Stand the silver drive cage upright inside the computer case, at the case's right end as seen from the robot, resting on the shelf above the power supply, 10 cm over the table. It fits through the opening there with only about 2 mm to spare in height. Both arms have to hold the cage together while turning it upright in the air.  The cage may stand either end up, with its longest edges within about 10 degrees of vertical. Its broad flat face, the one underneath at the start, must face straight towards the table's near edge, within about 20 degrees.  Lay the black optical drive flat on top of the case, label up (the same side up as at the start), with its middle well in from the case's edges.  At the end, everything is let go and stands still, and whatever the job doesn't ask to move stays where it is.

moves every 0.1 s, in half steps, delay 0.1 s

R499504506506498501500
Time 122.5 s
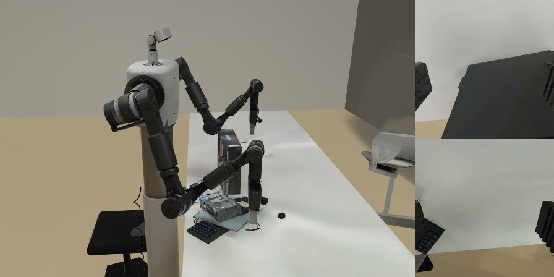C520 R546699568500600499494499400080e479678565 L567683782498600501490501400080e509668761

R497508508510498503500
R492516525523498506500 L500500496
R488524539535494509500
R481534558549492509500
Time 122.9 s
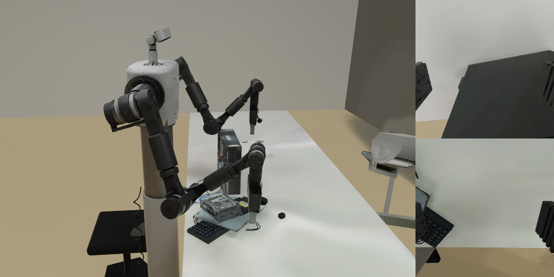C520 R545701574497599512497512401080e478679568 L567683782498600501490501400080e509668761

R477540575561492510500
R470548589569494507500
R468552602577496505500
R462554612576500501500
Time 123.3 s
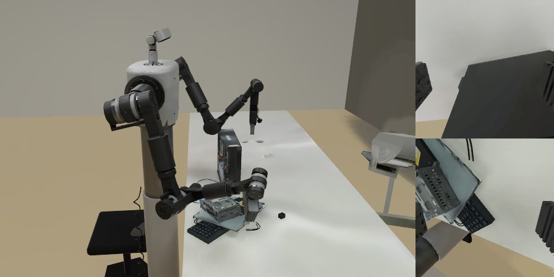C520 R540709592490582556502557418080e474683578 L567683782498600501490501400080e509668761

R461554616572504499500e446528569
R464550612558506500500e450522565
R470544603544506500500
R476534585530504499500
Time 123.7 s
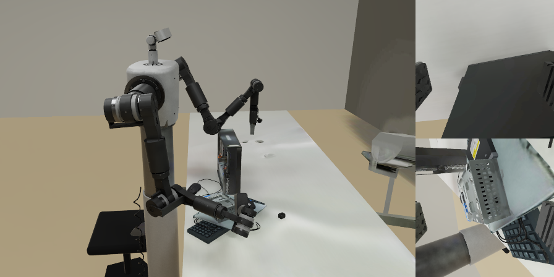C520 R533720619493543590503590457080e464688593 L567683782498600501490501400080e509668761

R480526566518504502500
R488516543510502501500
R492512525506502501500
R497508510
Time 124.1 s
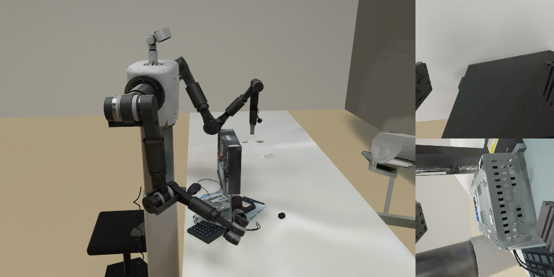C520 R530723629494535594502594465080e460689601 L567683782498600501490501400080e509668761

R498504500
R500502496
R502502496
R502502496
R500502496
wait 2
R503502510
R504504522
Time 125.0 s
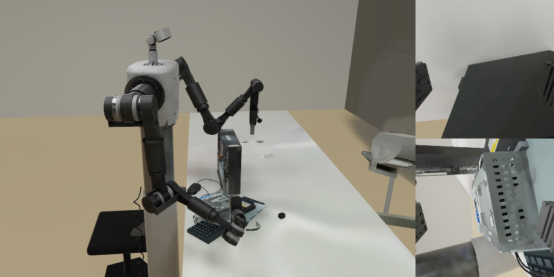C520 R530724630495534594502594466080e459689602 L567683782498600501490501400080e509668761

R506508544
R508512562 Le500508524
R498508560 Le501510528
R489506553 L499500506
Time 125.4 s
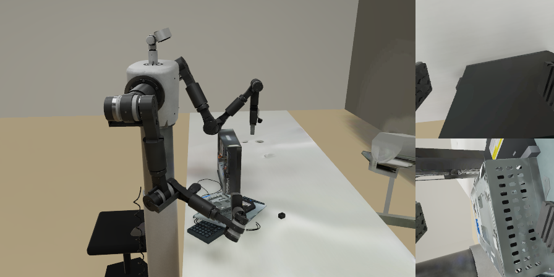C520 R532726639495534594502594466080e458688606 L567683781498600500490500400081e509669762

R480506542e467506509
R473502535e460510502
R476506522 Le500508526
R485504515 Le501508528
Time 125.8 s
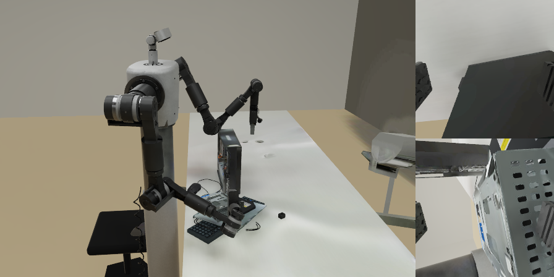C520 R527727648495534594502594466080e453689609 L567683781498600500490500400080e509670764

R493488493 L501502494504502498500
R500474476e494506474 L502504480506504495500
R504484482495500492500e489508473 L504506455509510491500
R501502490491498487500 L505508431513516487500
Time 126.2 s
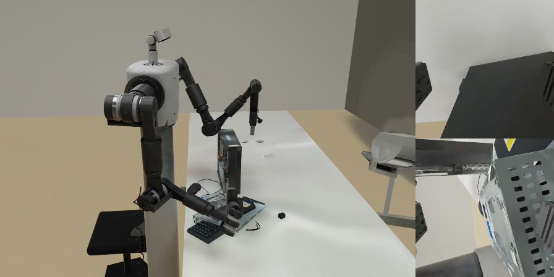C520 R527724646495534594503594466080e451690608 L568683779501600505488505401081e508671765

R506504495486496475500 L509508401518524480500e468528501
R510502495480496464500 L513506380520528476500e469528509
R512500497475496450500 L511504366519538472500
R512498499472494438500 L511500358519542468500
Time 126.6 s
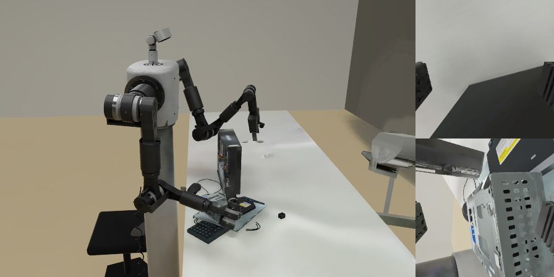C520 R530724645503546589525586455080e445691606 L572683758520596517473522406081e502676762

R506496501474492434500e424510481 L502506351517546470500
R504496504477492432500e416508480 L496510348515548472500e498512526
R493498509481494431500 L486520351511550473500e502512538
R485496513486496433500 L481528359509552473500
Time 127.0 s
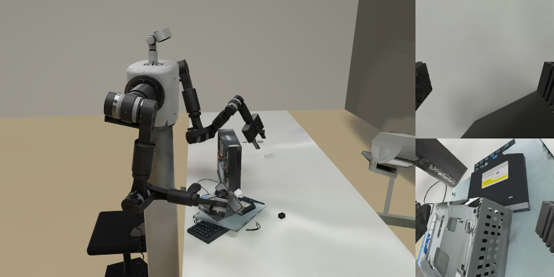C520 R533722645527554580566550444080e430692605 L575682726550585516452542423081e498679762

R473494515490500441500 L467542361500552480500
R465492515497502446500 L457552361493552485500
R453494517502506454500e390476506 L443558369483548490500
R445496515506510461500e392470508 L432564374478548496500e430538521
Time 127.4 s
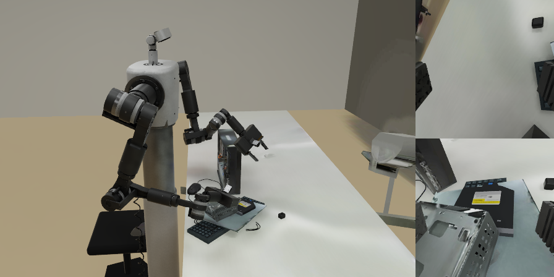C520 R530719648551539576580510441080e408690608 L571687695567573491436552444081e493683766

R425496517513512469500 L419568383469542507500e411540515
R411496517520516478500 L403572387462534518500
R389496515538522496500 L392566396456528524500
R373496514551526509500 L382562405451522533500e405528517
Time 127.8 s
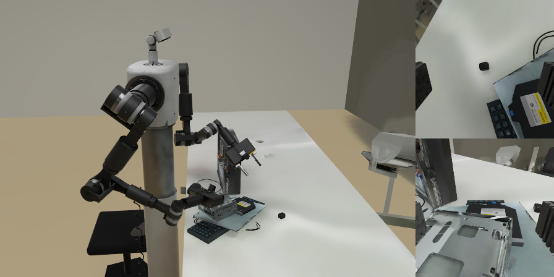C520 R515715650567516573574500432080e386680613 L556696669558566453420538455080e478689770

R379508514557524527500e403424535 L370560422446514543500e385528515
R391512514562520540500e419432514 L361554433441506552500
R409520517559516545500 L365546455441502558500
R427528519557512549500 L373538474444500562500
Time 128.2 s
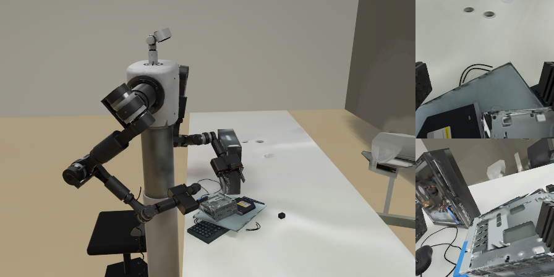C520 R492716653577501563556545430080e368666621 L533705651536551422411495455080e458694774

R444532523555512551500e463466495 L389530495450500563500
R454538526551512553500e466472485 L398526510454502565500e460504570
R465540531549510552500 L416518524462504560500e487500578
R477544532547512550500 L425512531467506559500
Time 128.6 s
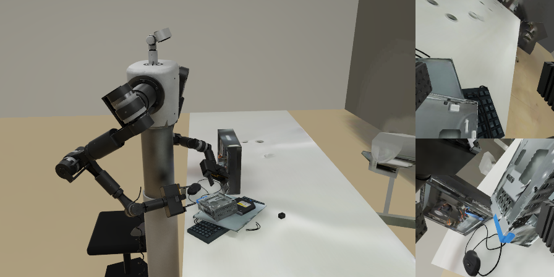C520 R482723657582507557523586455080e361659622 L514708650519529406425443467080e448695787

R493542533536512543500 L434508540471508557500
R503538534528510536500e501504488 L437508552475508557500
R508524525518506522500e502512478 L444512564479506554500e510484587
R510514521511502511500 L447518573483504554500e474486569
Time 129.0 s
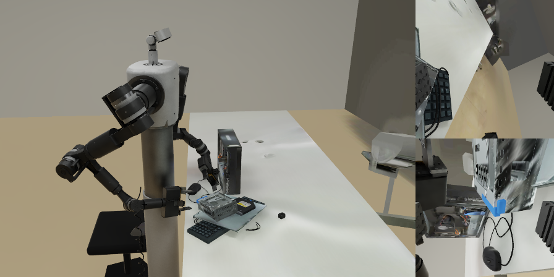C520 R480733664583519553491597479080e360657622 L504707659508512401452413486080e453693805

R507508509505502506500 L456516587479498556500
Re498508478 L459518598477494554500
Re495508472 L473532619481486550500
L483542634482482544500
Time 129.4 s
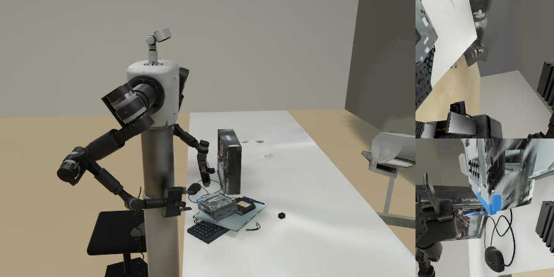C520 R481734665583521552487598482080e361659620 L498710678510498401483401500080e440690816

L502550624491478531500e391470514
L520550607500476520500e418476506
Re498506482 L507522556497488514500
Re498506482 L493500511497498508500
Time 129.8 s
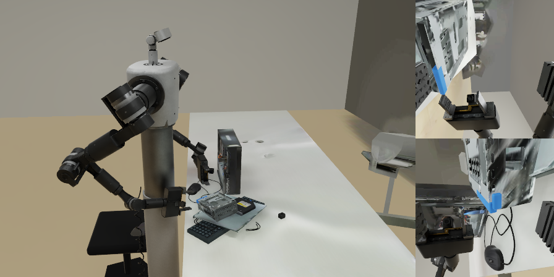C520 R481734666582521553487598482080e360659618 L501721702526498404498400502080e421686819

L490492497495502507500
L490490497495502507500
L490490497495502507500
L488490497495502509500
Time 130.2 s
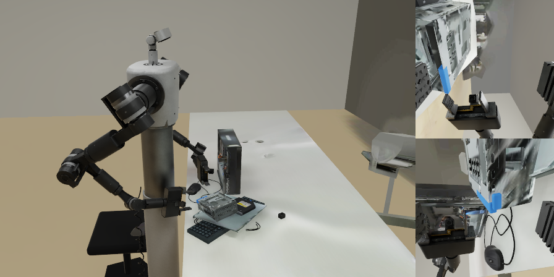C520 R481734666582521553487598482080e360660617 L501721703527498404498400502080e419685819

L494496499
L496496498
hold
hold
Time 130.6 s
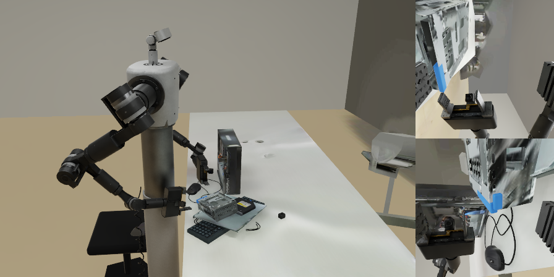C520 R481734666582520553487598482080e360660617 L500720702527497404500400503080e420685819

L524514504504500500500
L551530507508500497500
L546520500
Re498506484 L529508493502502498500
Re498506484 L514502495
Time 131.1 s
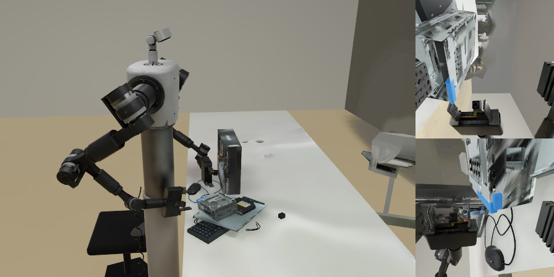C520 R481734666583521553487598482080e360660616 L508724703526500403499400500080e426687818

L506500497
hold
hold
hold
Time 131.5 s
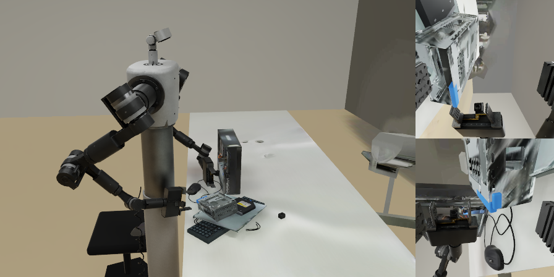C520 R481734666582521553487598482080e360661615 L509724702526500403499400500080e427687818

hold
hold
hold
R508508503496500504500
R515514509495500511500
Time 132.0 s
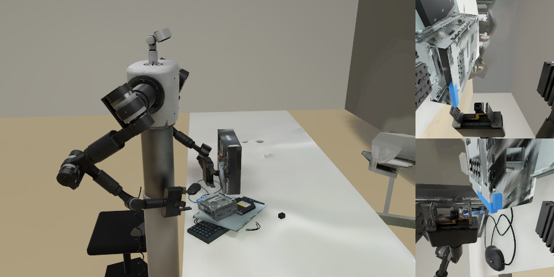C520 R481735666582523552485597481080e360661615 L509724702526500403499400500080e427687818

R526522518491502515500
R535530525488502517500
R541522526493500511500
R543516526498500504500e534530501
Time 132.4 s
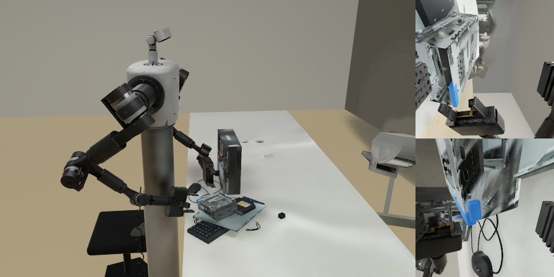C520 R487741669579535550475594475080e363663615 L509724702526500403499400500080e427687818

R538516522
R536512521
R525508514
R517504510
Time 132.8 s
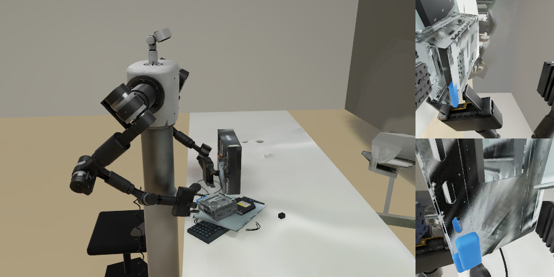C520 R494744674579536550474593475080e369668617 L509724702526500403499400500080e427687818

R507490507507498487477
R502474504516498476478
R502474500518500476460
R500474502518498476460e519518490
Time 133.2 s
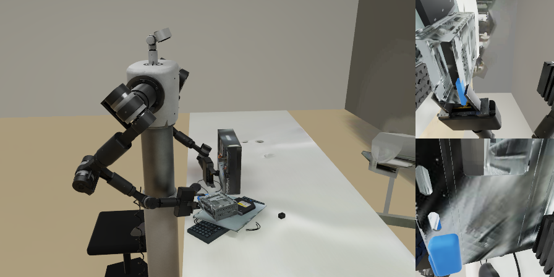C520 R495741675582523553485597482058e372669619 L509724702526500403499400500080e427687818

R502488500509500487460e513514485
R502498500500500496460
R500498500500500500460
R500500500500500500460
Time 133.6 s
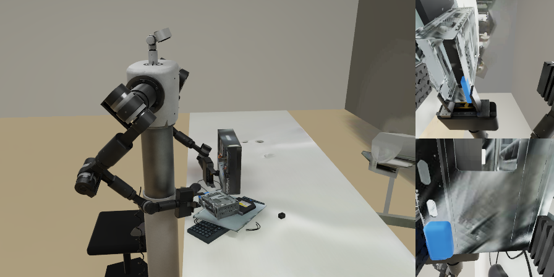C520 R495738675583513554493599487054e374671618 L509724702526500403499400500080e427687818

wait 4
R500494500502498498490
R500490500
R500482500501500494490
R498470500505500489490
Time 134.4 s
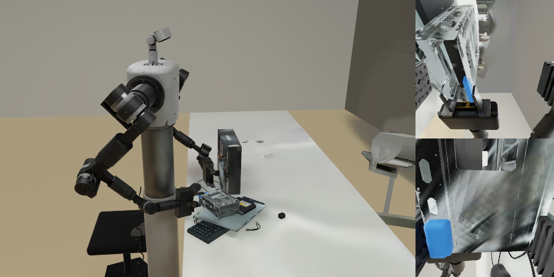C520 R496737675583511555495599489053e374671617 L509724702526500403499400500080e427687818

R496462496505496491490e491504473
R493456493505492491490e486504457
R485458487503482494490
R480466482500474498490
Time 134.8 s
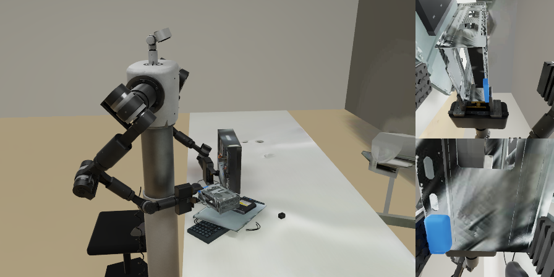C520 R494728674581504559500600494053e373672609 L509724702526500403499400500080e427687818

R475478474498460498490
R471488471500450498490
R474496464498446496490
R478502462498446496490
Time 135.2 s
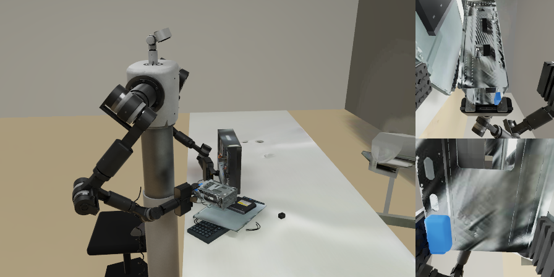C520 R489724670559502580500600497053e379679580 L509724702526500403499400500080e427687818

R486504459498444498490e616520368
R492504457498442498490
R502502458498444496490
R508504459498444498490
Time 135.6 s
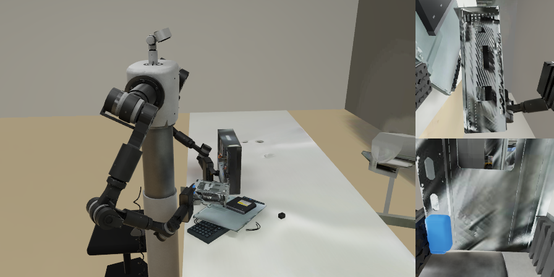C520 R483724662520502598500600498053e404683554 L509724702526500403499400500080e427687818

R513502463500444498490
R519502464502446498490e642506498
R524500474502454498490e626504518
R526498481500460498490
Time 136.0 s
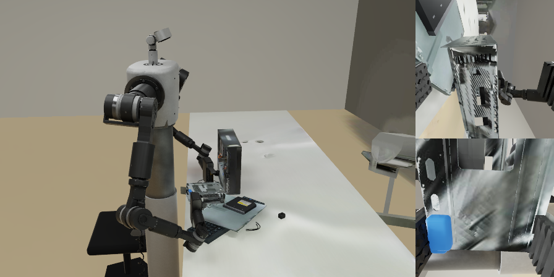C520 R483725654477501597499600499053e432684548 L509724702526500403499400500080e427687818

R519496490500472498490
R520496496502484498490
R508498499502492498490
R506498501
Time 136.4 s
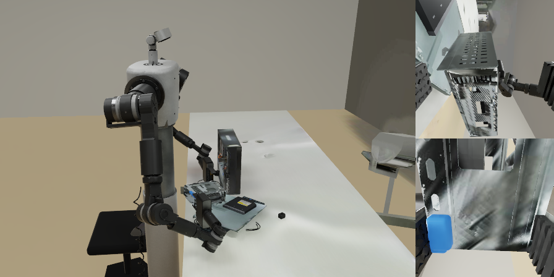C520 R485725652460500591499600499053e448684551 L509724702526500403499400500080e427687818

hold
hold
L497502492498498502500
L494506484498496504500
L493512469497490506500
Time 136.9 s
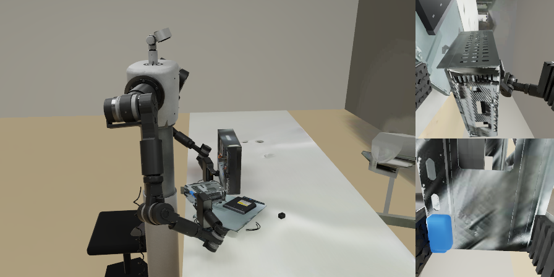C520 R486725652459501591499600499053e449684552 L509724701527500404500400500080e427688816

L490516455493488509500
L493510450493490509500
L501506452497492506500
L508502457
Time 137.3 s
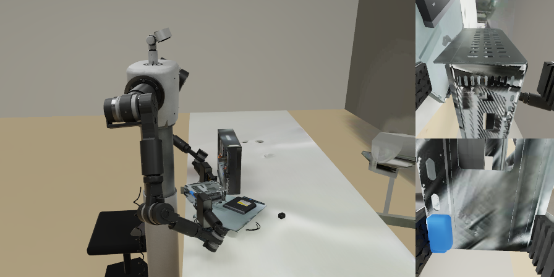C520 R486725652459501591500600499053e449684552 L508728691534498406506400504080e423689807

L511498465
L510496477
L505498485e502504480
L503500494500500498460e498502484
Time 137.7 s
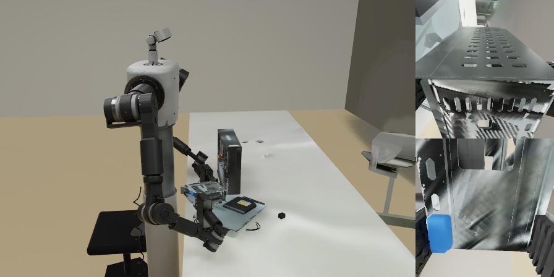C520 R486725652459501591500600499053e449684552 L509728686535498406506400504080e423691802

L502498498498500500460
L500500498500500500460
L502502500500500500460
L500500500500500500460
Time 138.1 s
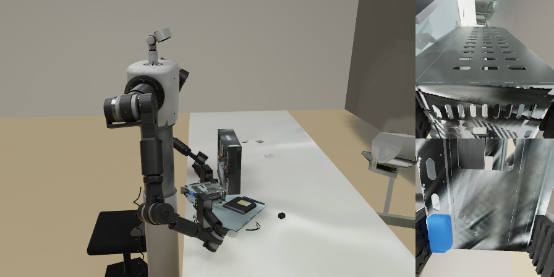C520 R486725652459501591499600499053e449684552 L509727686534497406506400505052e423691801

L500500500500500500460
hold
hold
R500494502499502506490 L500500500498500504490
R500488502497502510490 L500498500497500510490
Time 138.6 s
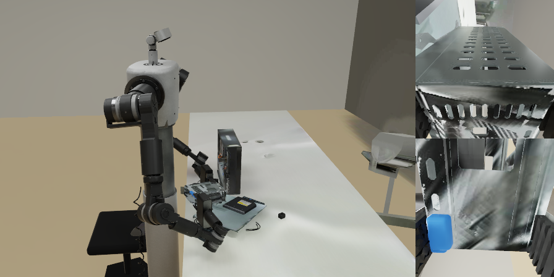C520 R486725652459501591498600498053e449684551 L509727686534497406506400505052e424691801

R500476500494500519490 L500498498494502519490
R502464500488500525490 L498498496488502525490
R506452503485502534490 L500496498485502536490
R511442505484504544490 L498494498482504544490
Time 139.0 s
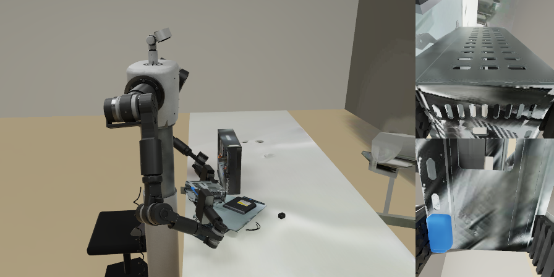C520 R487719652461500592481598492053e448682548 L509727685534497406524404512052e425691803

R517442506482502544490 L496494496482504544490
R521444508482502544490 L500496496482504546490e509502507
R529446509480504546490e511492491 L498494496480504546490e509502505
R531450511480502546490e516494494 L500494496480502546490
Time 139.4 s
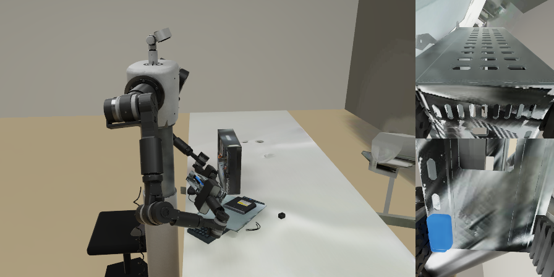C520 R491706654463499593448583480053e450680543 L509727685533496406556420523052e428691806

R537454513482502544490 L498496496482504546490
R540460514482502544490 L498494496482504544490
R544464516482504544490 L498494498482504546490
R548466518480504546490 L500496498482504548490
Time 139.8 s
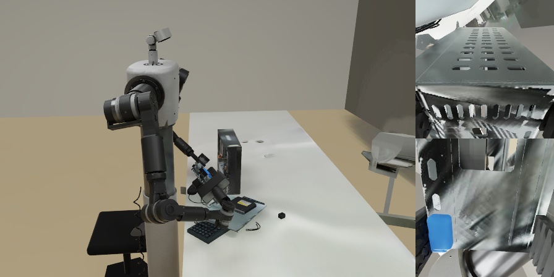C520 R499696657465500594422556471053e455678543 L508726684533494406580449531052e431691808

R550472517480502546490 L500494496482504546490e504500502
R552478517482502544490 L500494496480502546490e502500498
R546486516486502538490 L500494496484502538490
R537490513487502529490 L498496498489502531490
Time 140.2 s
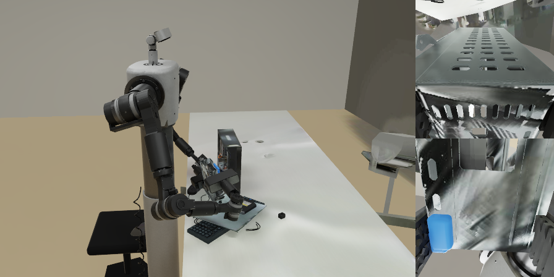C520 R509691661467501594408522468053e464675544 L508725683534493406592483534052e433691809

R525494508490502521490e515500513 L500496500492502521490
R516498504495502513490e507504511 L498498500493502513490
R508500503499502506490 L502500500497500508490
hold
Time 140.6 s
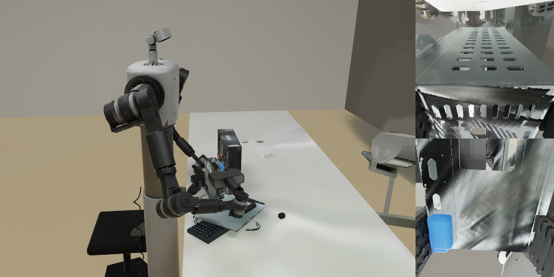C520 R513690663468502595406508468053e468674546 L508724683534492406594497534052e435691811

hold
hold
R502502500498500502527
R502502500498500502527
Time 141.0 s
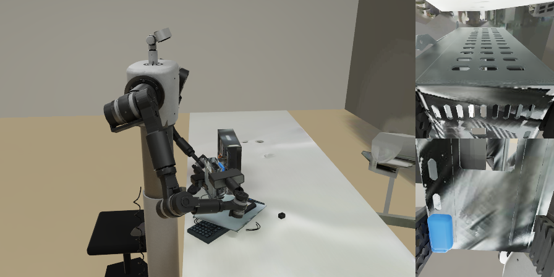C520 R514690663468502595406508468057e468674546 L508724683534492406594499534052e435691811

R500502500498500502519
hold
hold
hold
R503500492
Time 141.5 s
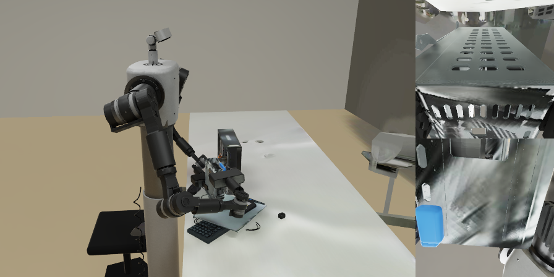C520 R514689663468502595406508468079e468674546 L508725683534493406594500534052e435691811

R508500481
R511500471500502496500 L497500510
R515502464499504490500 L494502521
R512508479496510478500 L490504541498498498490
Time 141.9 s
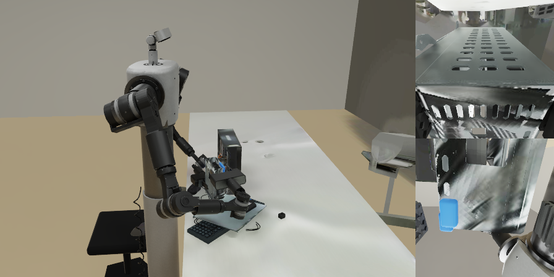C520 R516689659469503595406510469079e467674544 L507724684534492406594500534052e434691812

R510510497495514466500 L483506558
R500512522493518452500 L477512579
R496514543492524442500 L473512595498498498490
R489514553492524442500 L471514601e445474535
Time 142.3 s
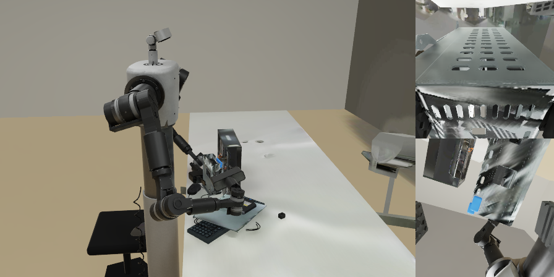C520 R518691661484514598410539480079e461674540 L504724698535489407594499535052e428688818

R487516557492524442500e426536521 L471516601500496500490e445472531
R486512562492522442500e423540535 L475514601498494500490
R484510566493522444500 L477516599
R483510570495522446500 L479518600502496500490
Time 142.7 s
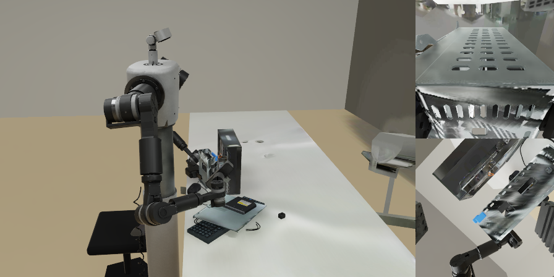C520 R518695673512523597435575491079e446681544 L498726719537487408593499537052e419682825

R481512572495522446500 L482518604502494500490e464474524
R481512576495524444500 L486518602500494502490e467476517
R481510578495524444500 L491516597500492502490
R481510572495522452500 L503512578
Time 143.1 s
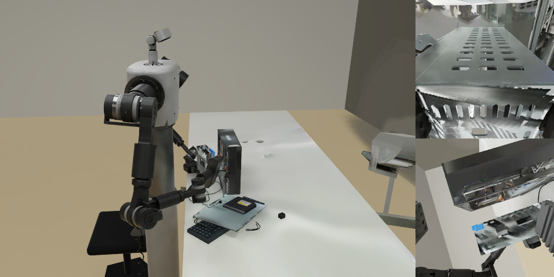C520 R516697688539516591475597494079e429688559 L495729740541486410591499541052e414677831

R482510564498518460500 L512510561
R488508545500512476500 L522504540
R495506527501510490500 L526502522502498500490
R497502512502504496500 L519500510e506504495
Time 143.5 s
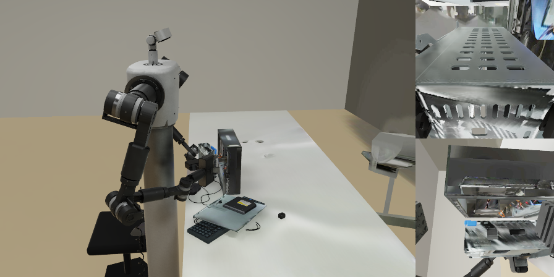C520 R514699699552506585502600492079e410691581 L498731752542487410591499542052e415675835

R498500504 L513500505
L508498503
hold
hold
